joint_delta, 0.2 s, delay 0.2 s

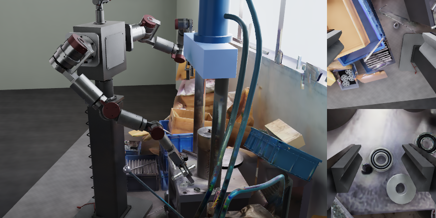R joints 136 -92 -119 -23 21 33 7, 506 -133 39, 49 22 -84, 40 -92 0, 48. L joints 36 48 -66 -114 -79 129 -70, 323 459 408, 2 -2 -100, 1 -100 2, 82. Camera 936 -1740 1029, -32 88 -34, 94 34 0

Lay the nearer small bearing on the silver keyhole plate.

R517482492578528445474502
